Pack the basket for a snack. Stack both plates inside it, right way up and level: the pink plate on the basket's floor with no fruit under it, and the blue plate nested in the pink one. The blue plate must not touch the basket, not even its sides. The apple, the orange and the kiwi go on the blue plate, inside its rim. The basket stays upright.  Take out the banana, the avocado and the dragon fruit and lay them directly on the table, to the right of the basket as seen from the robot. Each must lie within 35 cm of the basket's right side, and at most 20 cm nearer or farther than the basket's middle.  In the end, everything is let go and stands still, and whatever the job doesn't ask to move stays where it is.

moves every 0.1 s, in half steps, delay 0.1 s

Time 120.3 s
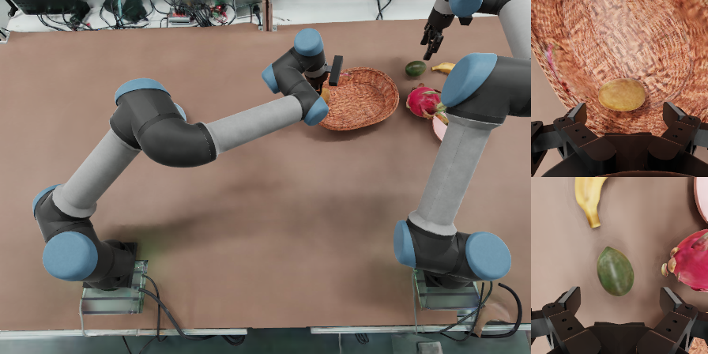C568 R638736462497598479485479403085 L544741426528595514476521405084

L510538504498494494500
L508536504
L506534504
L506530504
L506526506
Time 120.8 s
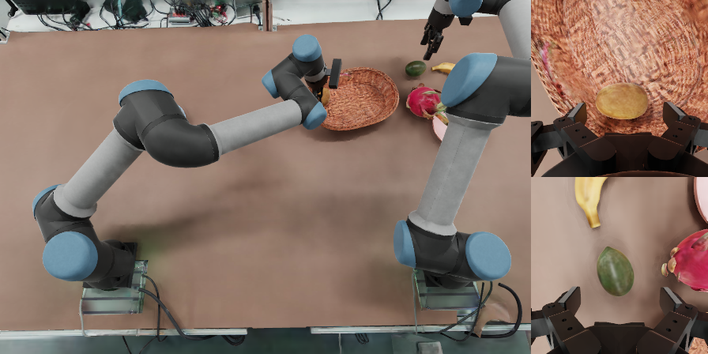C568 R638736462497598479485479403085 L545747426530594514479521405084

L506522506
L506520504
L506516504
L504516504
L504514504
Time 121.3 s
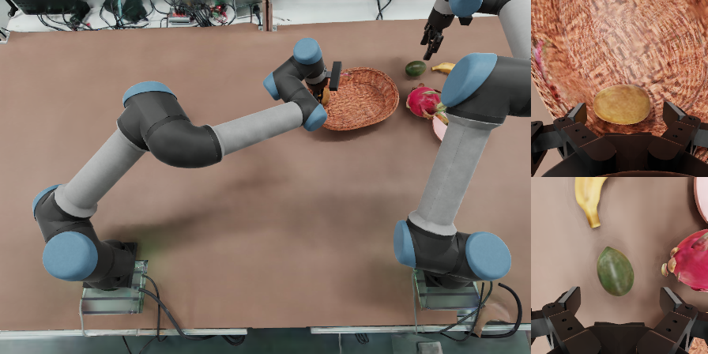C568 R638736462497598479485479403085 L546750427530594514479521405084

L504512504
L504510502
L504510502
L504508502
L504508502
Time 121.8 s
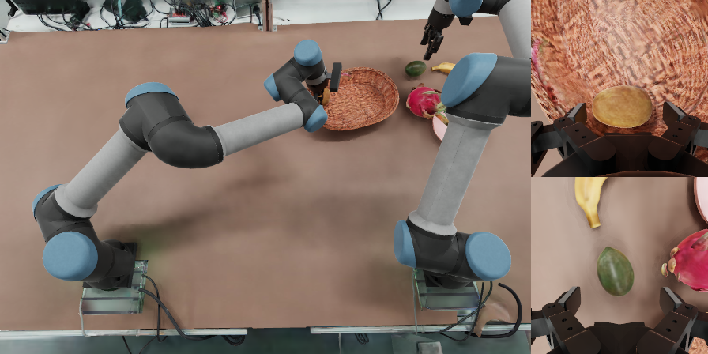C568 R638736462497598479485479403085 L546751427530594514479521405084

L504508502
L504508502
L504508502
L504508502
L504508502
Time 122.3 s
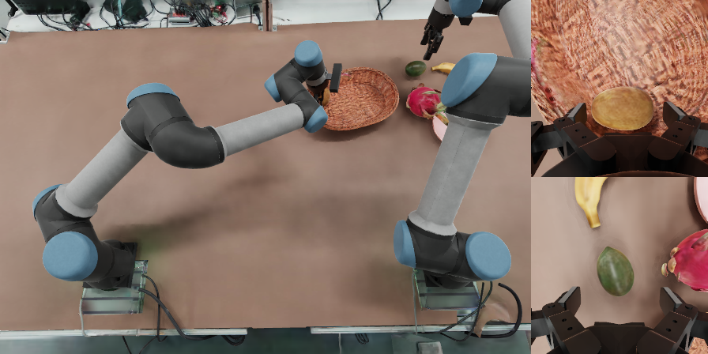C568 R638736462497598479485479403085 L547753427530594514479521405084

L504508502
L504508502
L504506502
L502504500
hold
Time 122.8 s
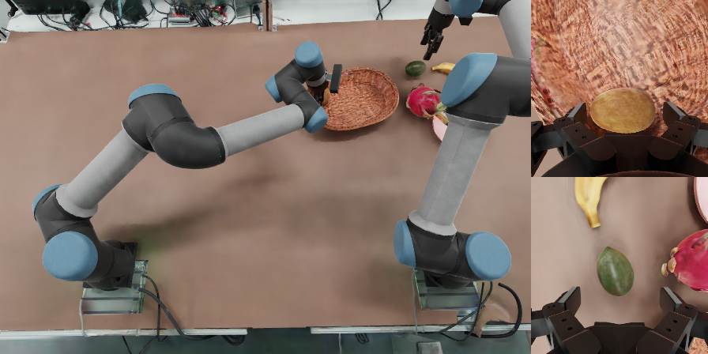C568 R638736462497598479485479403085 L547754428530594514479521405084

hold
hold
L500502500500500500460
L500502500500500500460
L500502500500500500460
hold
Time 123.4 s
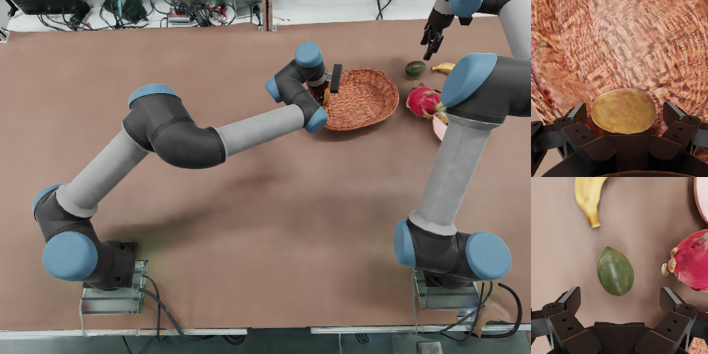C568 R638736462497598479485479403085 L547754428530594515479521405078

L500502500500500500460
L500502500500500500460
L500502500500500500460
L498502500500500500460
L498502500500500500460
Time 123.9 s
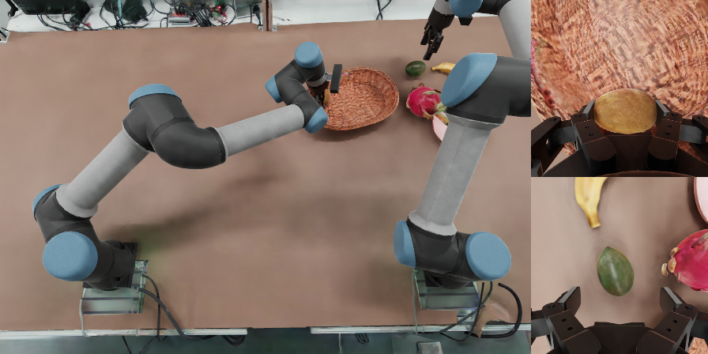C568 R638736462497598479485479403085 L547754428530594515479521405060

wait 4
L498488498
L498476498
L498464498
L500454500
L500446500
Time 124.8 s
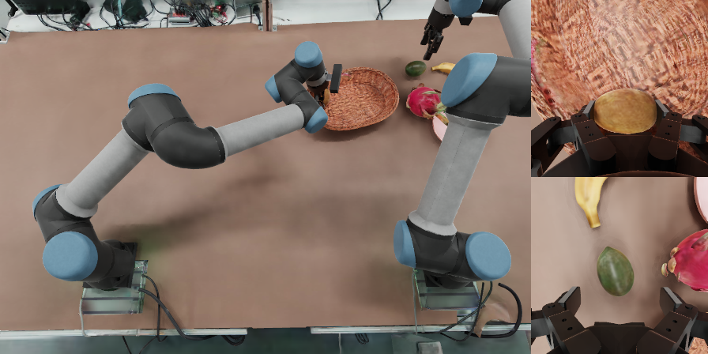C568 R638736462497598479485479403085 L547753427530594514479521405060

L502442502
L504436502
L504434502
L504432502
L504430502
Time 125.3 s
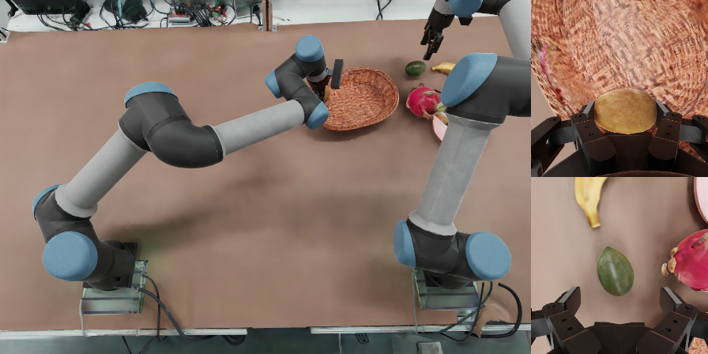C568 R638736462497598479485479403085 L547747427529595514479521404060

L504430502
L504432502
L504444502
L504456502
L504466502
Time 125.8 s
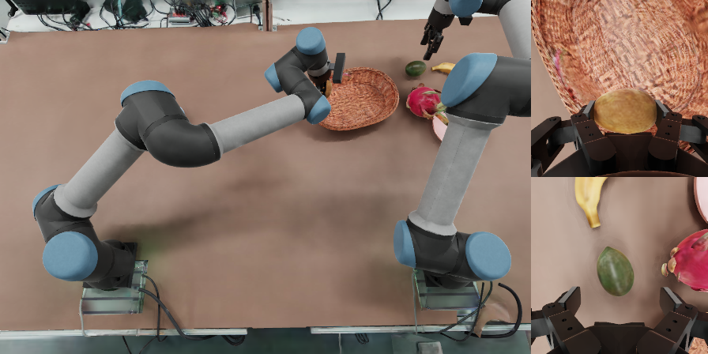C568 R638736462497598479485479403085 L547740427529595514479521404060

L504472502
L502478502
L502484502
L500492500
hold
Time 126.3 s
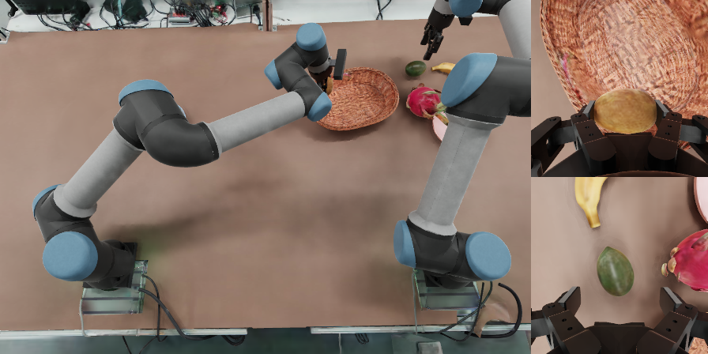C568 R638736462497598479485479403085 L547736428530594515479521405060

hold
L500506500
L500508500
L500508500
L500508500
L500508500
L500508500
L500508500
L500506500
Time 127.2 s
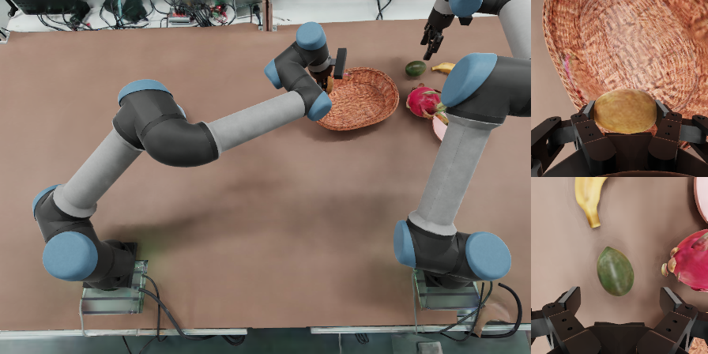C568 R638736462497598479485479403085 L547736428530594515479522405060

hold
hold
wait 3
L494496502500498500490
L480494506498492502490
L454492511496482502490
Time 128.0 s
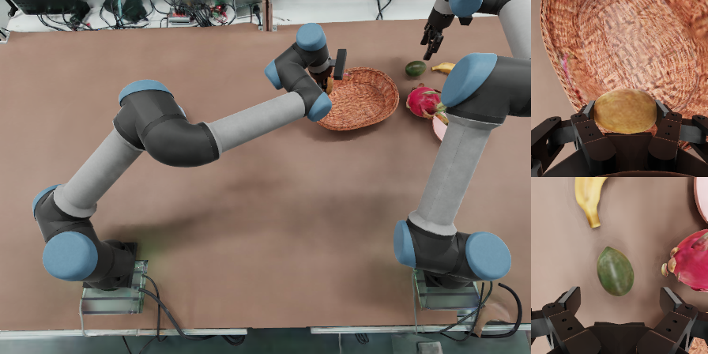C568 R638736462497598479485479403085 L547737428530594515480521404060

L422486519494468504490
L388482526494454506490
L352478530492440506490
L320474529492428506490
L286474525492418506490
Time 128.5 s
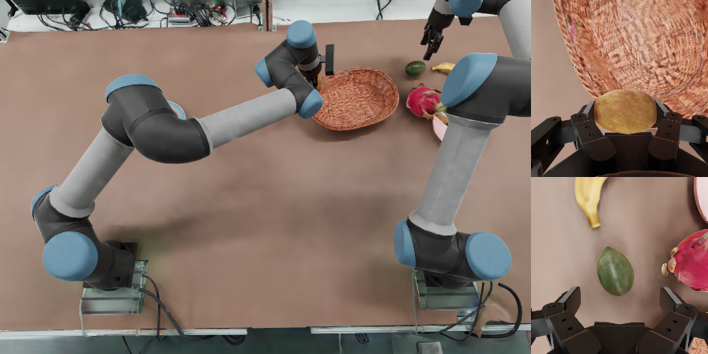C568 R638736462497598479485479403085 L535736430525595516496518402060

L256474516492408506490
L230476504494402506490
L284480497496422506490
L268484484496418506490
L250486470498414504490
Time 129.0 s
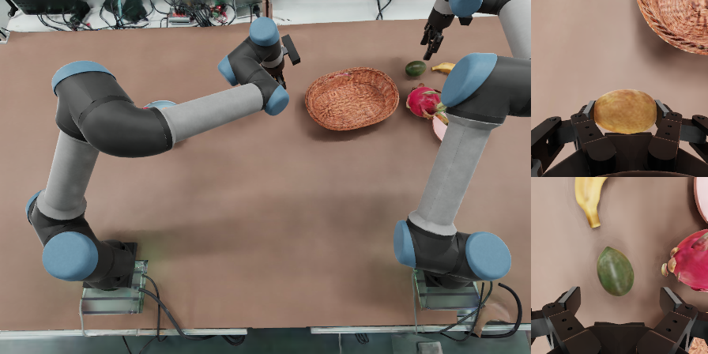C568 R638736462497598479485479403085 L498733432512597522543515411060

L300490473498432504490
L273492461500422504490
L251496444502416504490
L297498451502432502490
L273502435504424504490
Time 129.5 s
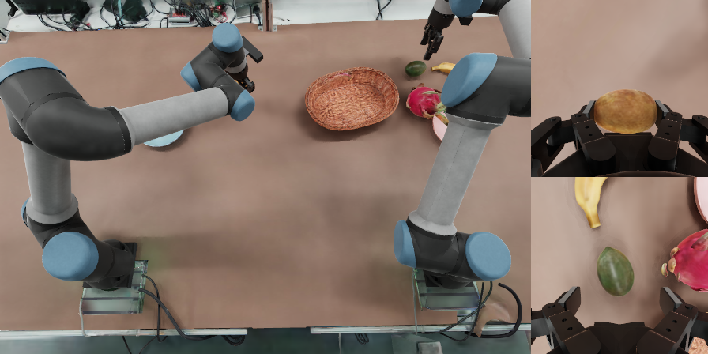C568 R638736462497598479485479403085 L464732427500597523575516435060

L257506420506420504490
L305506433506436502490
L287510419508430502490
L281514407508428502490
L270518394510424504490
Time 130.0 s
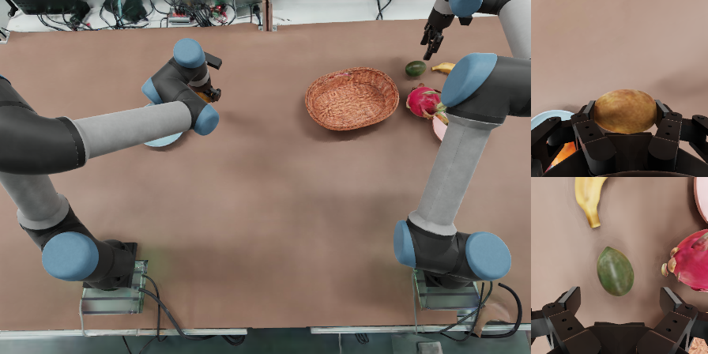C568 R638736462497598479485479403085 L432734416490596524593518467060

L317514413508442502490
L325516409510444504490
L339518412510448502490
L347518414510450502490
L367518422508456502490
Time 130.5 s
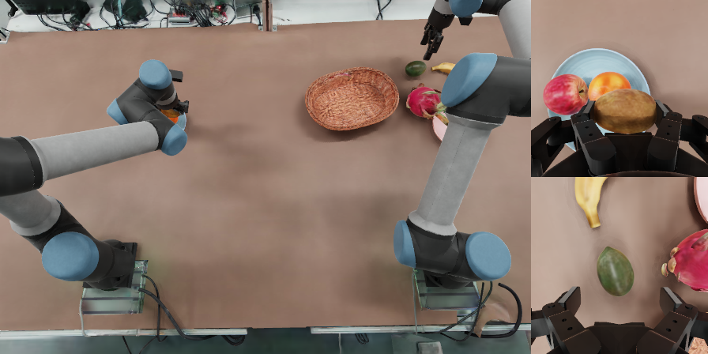C568 R638736462497598479485479403085 L405737402480595524598521498060

L397514438506466502490
L433508459504478502490
L458504475502486500490
L476502486502494500490
L486500492
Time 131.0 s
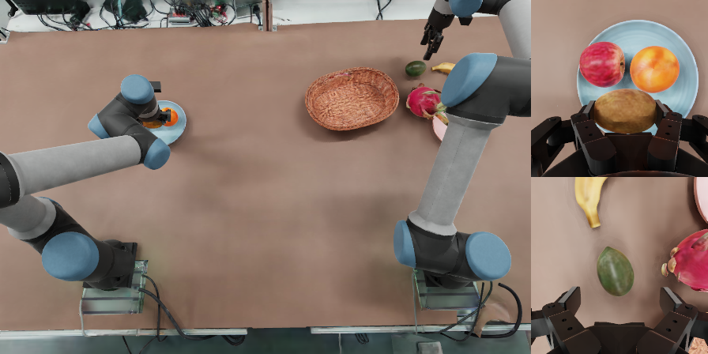C568 R638736462497598479485479403085 L393738395476594523597521512060

L492498496
L494498496
L496498498
hold
hold
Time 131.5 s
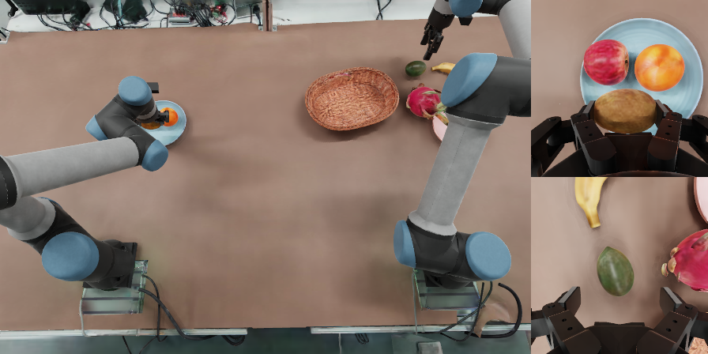C568 R638736462497598479485479403085 L392738395476594523597521513060

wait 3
L500512500
L500524500
L500536500
L500544498
L500548498
L500546498
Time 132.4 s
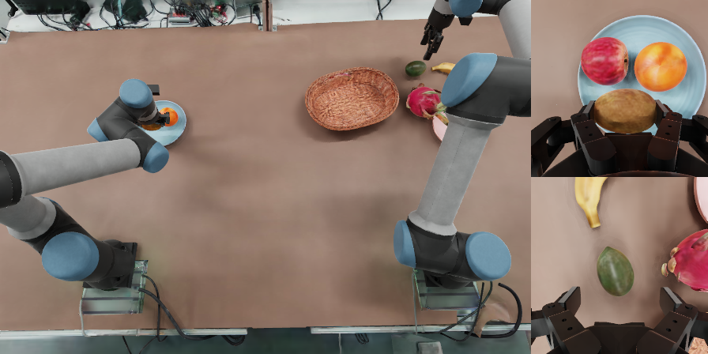C568 R638736462497598479485479403085 L392742395476594524597521513060

L500544498
L500540498
L500538498
L500534498
L500532498
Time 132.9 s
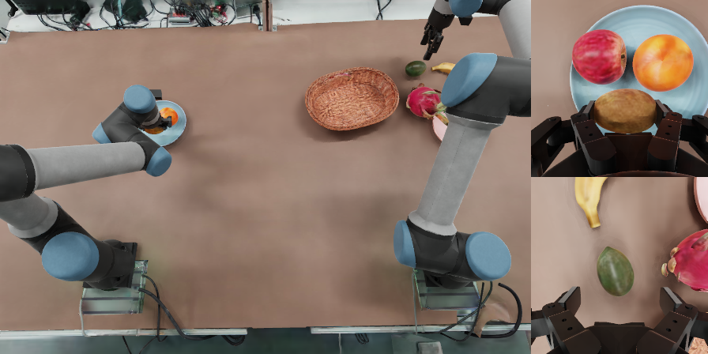C568 R638736462497598479485479403085 L392748395476594524597521513060

L500530498
L500526500
L500524500
L500522500
L500520498
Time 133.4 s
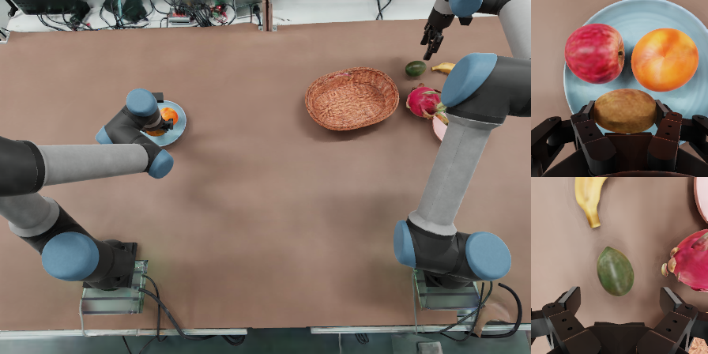C568 R638736462497598479485479403085 L392751395476594524597521513060

L500520498
L500518498
L500516498
L500514498
L500514498
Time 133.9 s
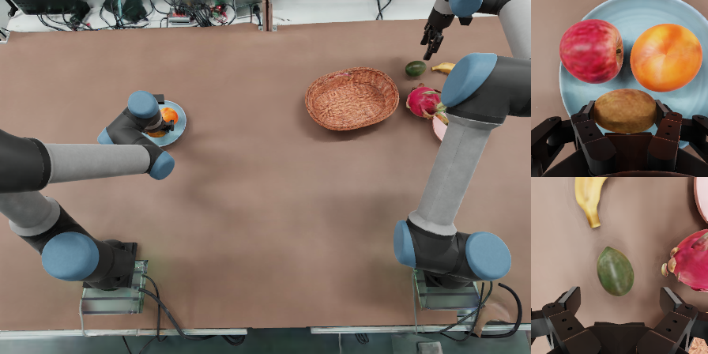C568 R638736462497598479485479403085 L392754395476594524597521513060

L500512498
L500512498
L500512498
L500512498
L500512498
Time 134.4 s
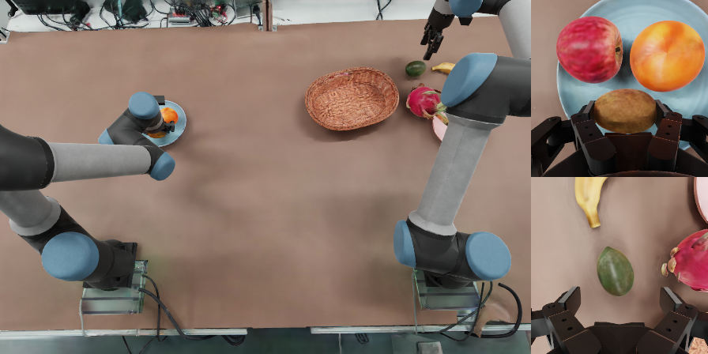C568 R638736462497598479485479403085 L392755395476594524597521513060

L500512500
L500512500
L500512500
L500512498
L500510498
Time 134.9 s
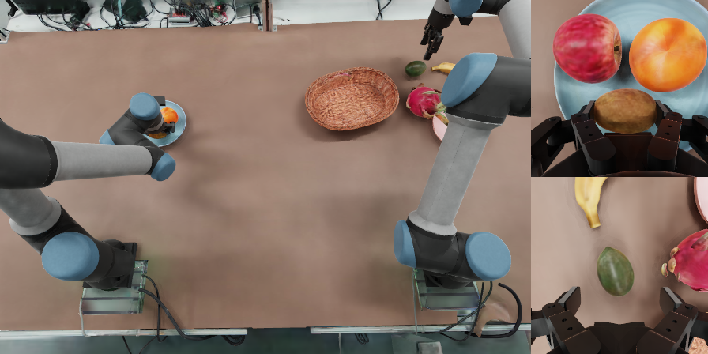C568 R638736462497598479485479403085 L392756395476594524597521513060

L500508498
L500506498
L500504498
L500504498
hold
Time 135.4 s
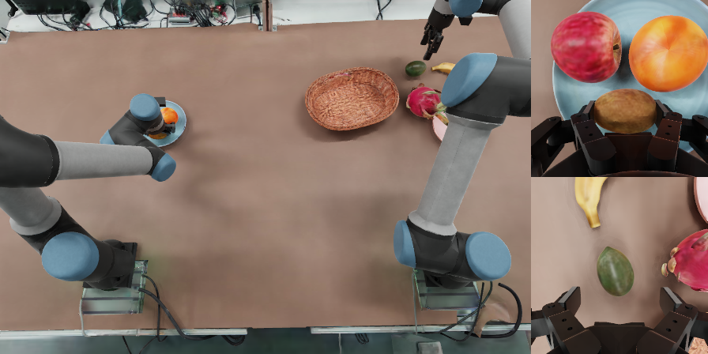C568 R638736462497598479485479403085 L392757395476594524597521513060

hold
hold
hold
hold
L502498500500500500524
L502496500500500500524
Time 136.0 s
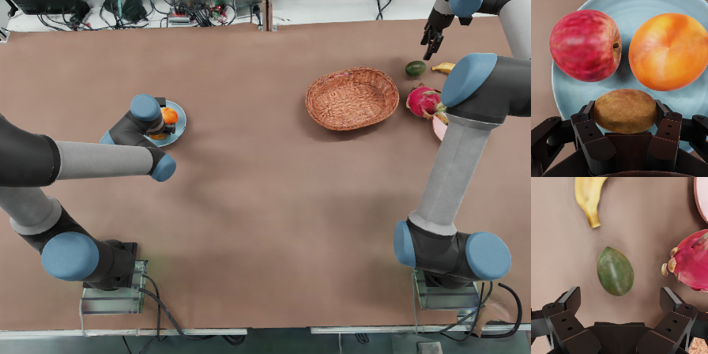C568 R638736462497598479485479403085 L392757394476594523597521513060

L504486498500498500524
L506474494500498500524
L506472496500500500521
L510464494500500500506
L510460494
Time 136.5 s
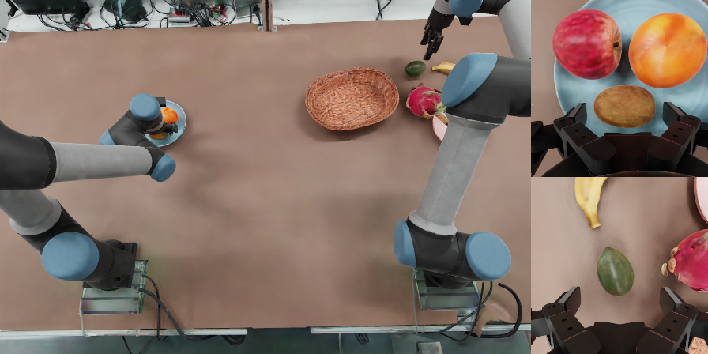C568 R638736462497598479485479403085 L392755393476594523597522513084

L512454492
L512452492
L514450492
L514448492
L514448492
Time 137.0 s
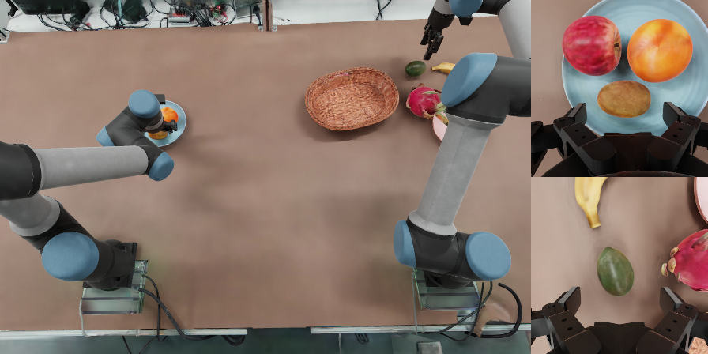C568 R638736462497598479485479403085 L394749392476594523597522513085

L512456494
L510456494
L510456494
L512452492
L512450492
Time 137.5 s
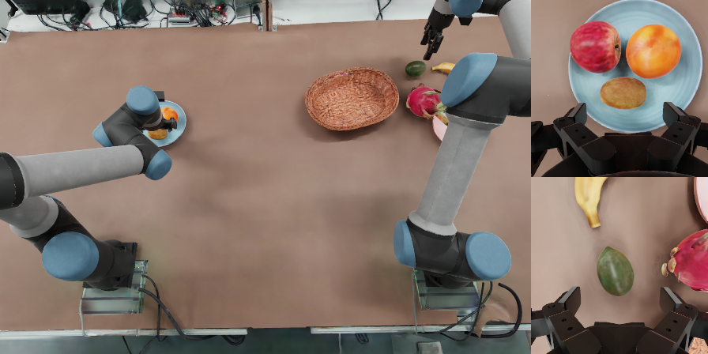C568 R638736462497598479485479403085 L395743390476594523597522513085

L512448492
L512448492
L510458494
L508470498
L506480500
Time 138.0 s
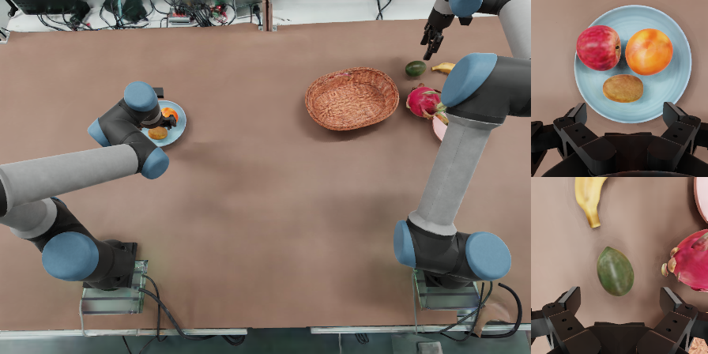C568 R638736462497598479485479403085 L397736389476594523597522513085

L504488502
L502492502
L502494502
L502494502
L500496502
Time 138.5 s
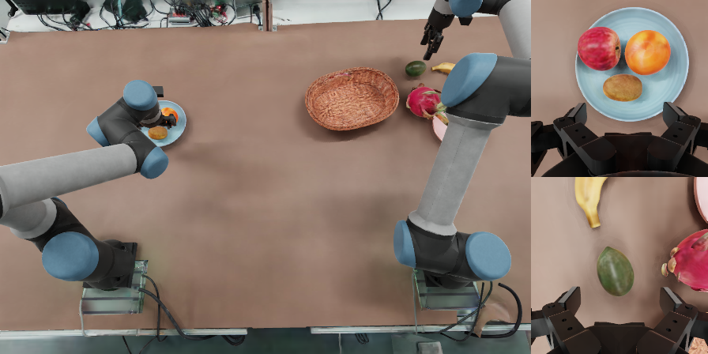C568 R638736462497598479485479403085 L397735389476594523597522513085

hold
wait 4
R518510478496494498500
R557530427480480494500
R606554360462462493500
R643566298444446495500
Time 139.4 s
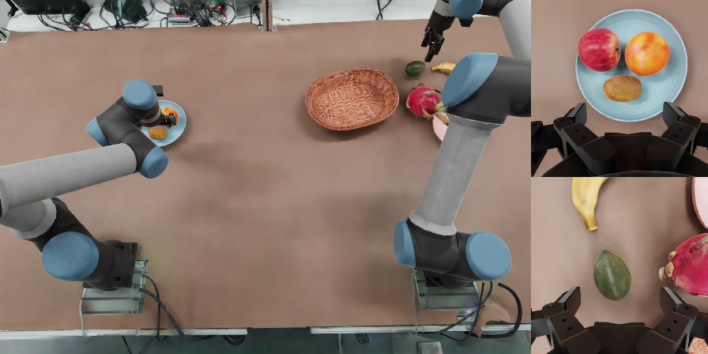C568 R642738457499597475489475404085 L397735389476594523597522513085

R623554324452452497500
R621546312448450501500
R596532341456458503500
R568520383468470504500
R543510425480482504500
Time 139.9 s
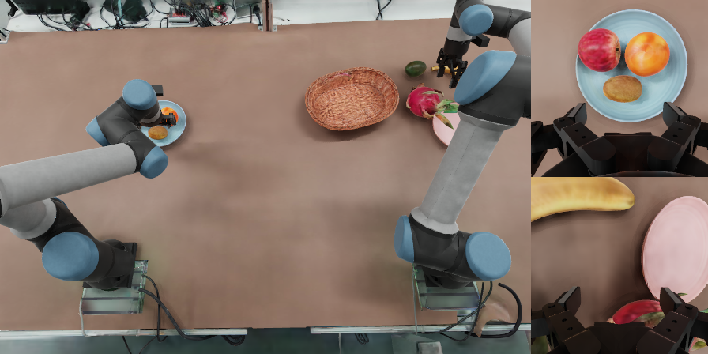C568 R660746431509587452512451414085 L397735389476594523597521513085

R525502458490490502500
R512498478494496502500
R506498490
R504496494
R502496496
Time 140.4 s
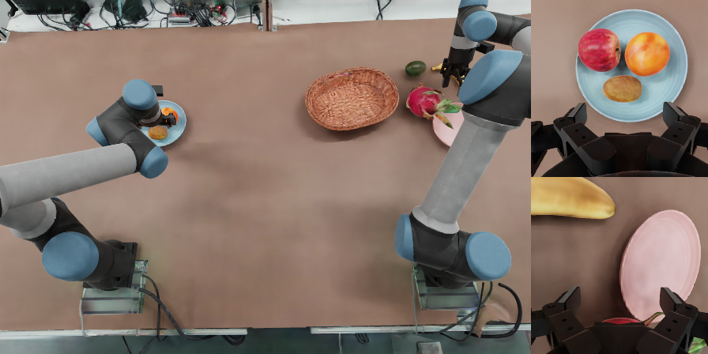C568 R662747426510585448516447417085 L397735389476594523597521513085

hold
hold
hold
hold
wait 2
R502510496502500500460
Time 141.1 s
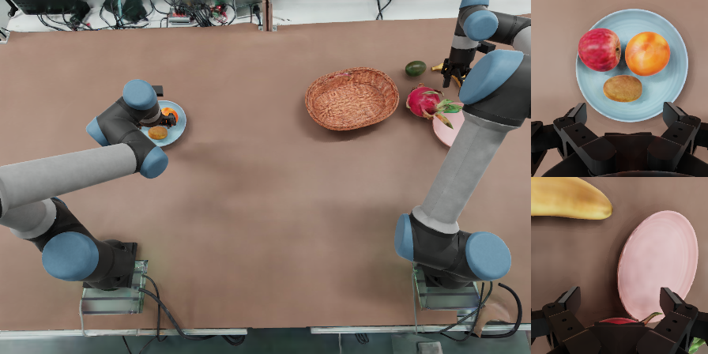C568 R663747425510585448517447417085 L397735389476594523597522513085

R502518492502500500460
R504524486502500500460
R504526484
R504526484500500500460
R504524484500500500462
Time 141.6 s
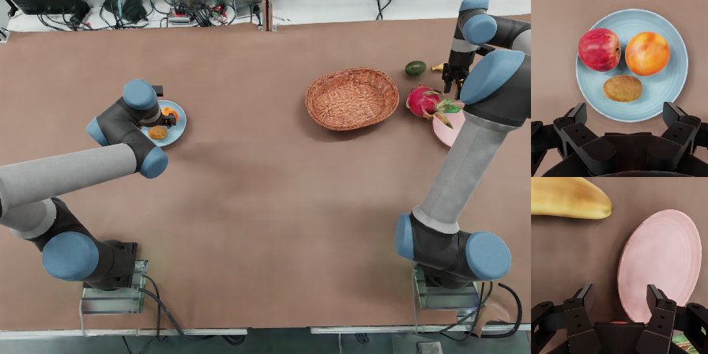C568 R663749424510585448516447417051 L397735389476594523597522513085

R504520488500500500475
R502518488500500500475
R502518490500500500484
R502516490
R502516490
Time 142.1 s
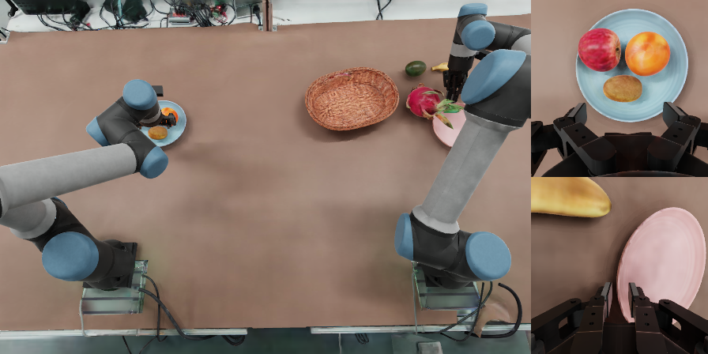C568 R663752422510585448516447417020 L397735389476594523597522513085

R502514492
R502514492
R502512494
R504510494
R504510494
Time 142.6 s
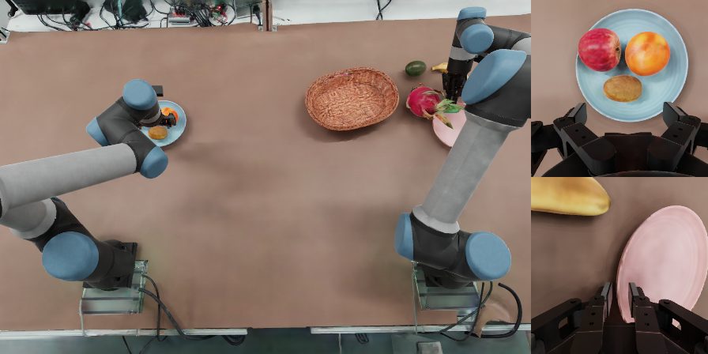C568 R663754421510585448516447417020 L397735389476594523597522513085

R502510496
R502508496
R502508496
R502508496
R502508496
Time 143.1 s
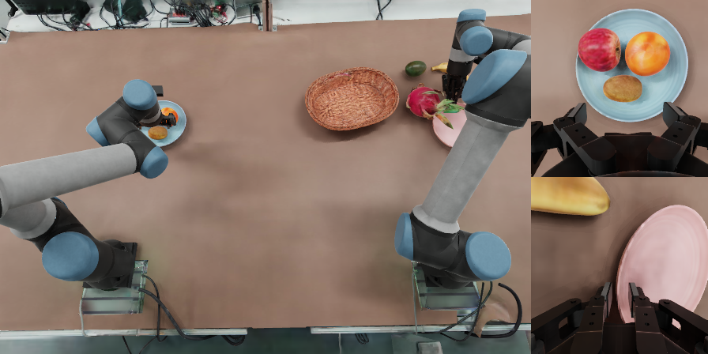C568 R664755420510585448516447417020 L397735389476594523597522513085

R502508496
R502508496
R502508496
R502508496
R502508496
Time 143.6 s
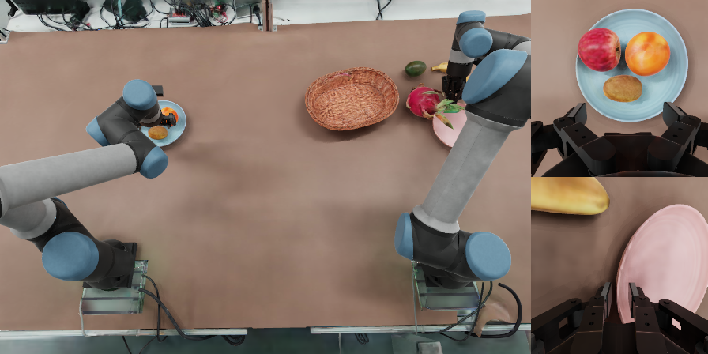C568 R664756419510585448516447417020 L397735389476594523597522513085

R502506496
R502506498
hold
hold
hold
R500502500500498500480
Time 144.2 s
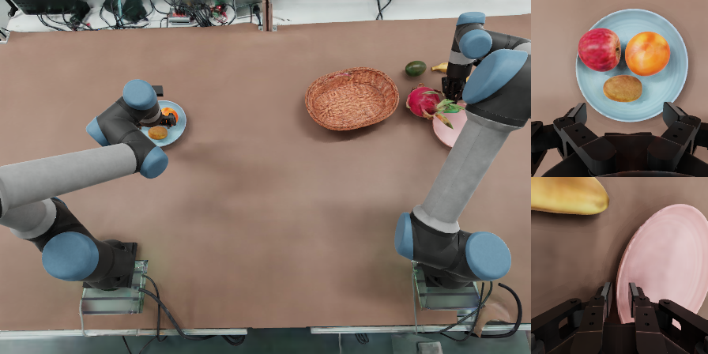C568 R664757419510585448516447417020 L397735389476594523597522513085

R500502500500498500480
R500502500500500500480
hold
R498500500500500500492
R498500500500500500495
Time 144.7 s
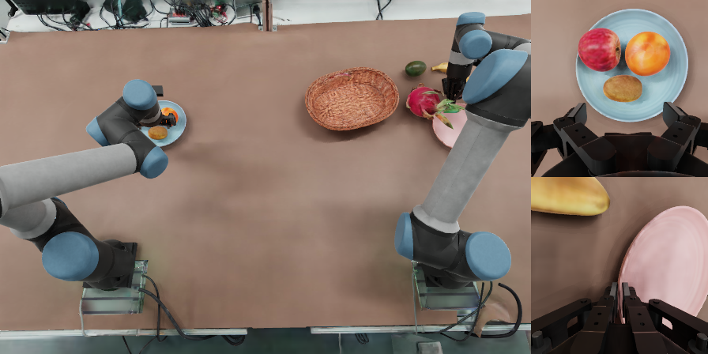C568 R664757419510585449517447417005 L397735389476594523597522513085

R498500500500500500495
R498500500500500500495
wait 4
R508496492
R516492484
R524488476
R530484472
R534480471
R532482474
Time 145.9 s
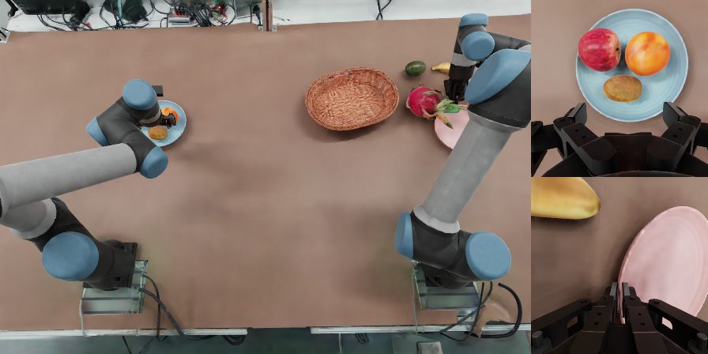C568 R666756416510585448517447417005 L397735389476594523597522513085

R532482472
R534484473
R536484471
R538484469
R540484469
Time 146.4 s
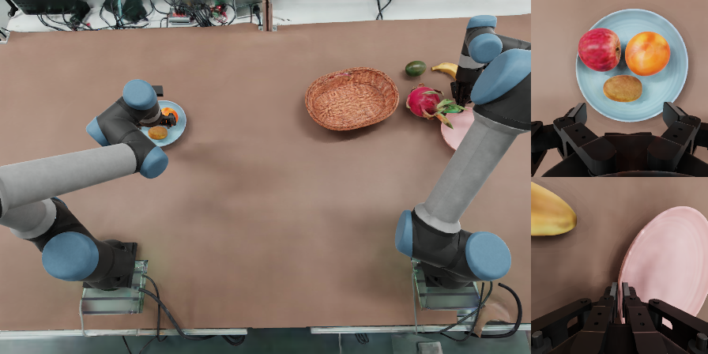C568 R671754412510585448517447417005 L397735389476594523597522513085

R541484467
R541484467
R536478471
R532470474
R530464476
